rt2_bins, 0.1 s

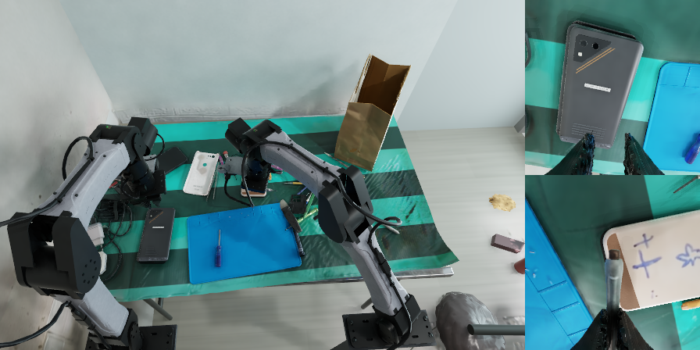R 386 -4 63, 8 5 -100, 96 -27 7, 8. L 308 261 135, -2 0 -100, 16 -99 0, 21. Camera -109 5 864, 56 -3 -83, -6 -100 0

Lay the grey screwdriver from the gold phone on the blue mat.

0 122 129 128 126 129 144 255 128 128 128 128 128 128 199
